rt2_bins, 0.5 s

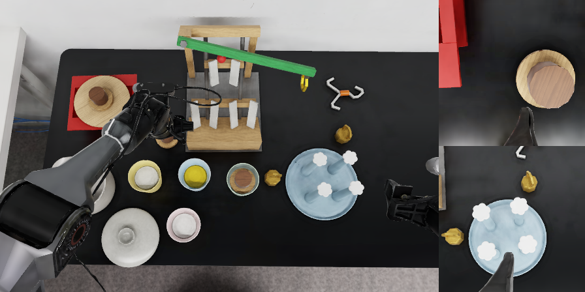R 227 -323 329, 55 -7 -83, -13 -99 0, 82. L 417 117 94, 18 0 -98, -3 -100 0, 58. Camera 149 -6 859, 28 -1 -96, -2 -100 0

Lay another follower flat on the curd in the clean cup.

0 128 128 128 128 128 128 45 129 130 126 128 128 128 104
